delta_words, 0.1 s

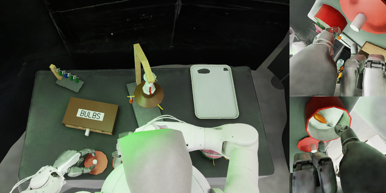R -82 1083 177, -6 98 -18, 95 0 -31, 39, tips -50 -71 199, -47 -118 199, -26 -78 97, -6 -80 91, 13 -86 81. L -232 1107 163, 70 71 4, -6 -1 100, 40, tips -48 73 196, -47 122 197, -25 79 97, -4 81 92, 15 86 82. Camera 1169, 0 92 40, 100 0 0

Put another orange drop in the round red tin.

R right 16 up 11 away 21 tipnear 11 cw 8 tipleft 6 open 3t500500500i500501500l500500500 L right 0 tipaway 0 open 2t500500500i500500500
